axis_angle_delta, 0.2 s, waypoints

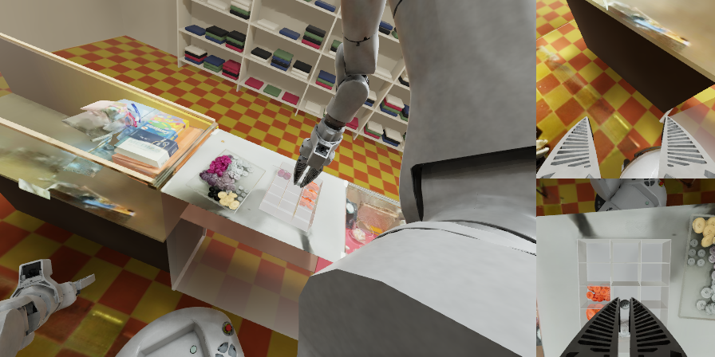R 370 -483 88, 0 0 -100, 77 64 0, 15. L 438 223 -247, 49 0 -87, -2 -100 -1, 119. Base. Head -34 51. Camera 59 -12 586, 50 -52 -70, -48 -83 27

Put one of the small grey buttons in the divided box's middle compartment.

right position: 0.1 -0.2 -2.0; rotation: 0.10 -0.24 -0.97 0.6; gripper: 1.2
left position: 0.0 0.0 0.0; rotation: 0.00 -1.00 0.00 0.1
base: 0.0 0.0 0.0
head: 0.1 -0.1
